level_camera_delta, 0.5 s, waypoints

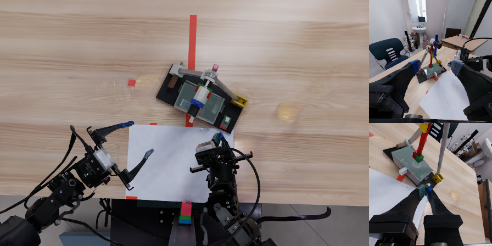R 91 1102 45, 0 53 85, 88 -41 25, 0. L -97 947 34, 81 5 58, 58 2 -81, 69. Camera 1209, 0 100 7, 100 0 0

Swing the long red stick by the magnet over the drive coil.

R428511556511485484500 L500500500500500500501
